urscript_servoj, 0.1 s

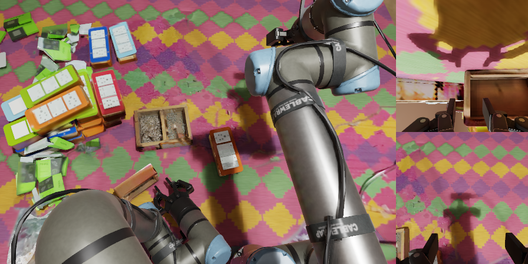R joints -80 -80 -100 -64 86 8, 548 -287 410, 47 0 -88, 2 -100 1, 88. L joints -143 -108 -153 -11 152 88, 251 63 68, 68 54 -50, -62 78 1, 40. Camera 25 -36 974, 42 -2 -91, 1 -100 2
servoj([-1.3964, -1.3967, -1.7393, -1.1140, 1.5000, 0.1384]) # right
rq_move(0) # right
servoj([-2.4997, -1.8803, -2.6768, -0.1866, 2.6463, 1.5318]) # left
rq_move(139) # left

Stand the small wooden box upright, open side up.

servoj([-2.4655, -1.9495, -2.6876, -0.0428, 2.6463, 1.6037]) # left
rq_move(140) # left
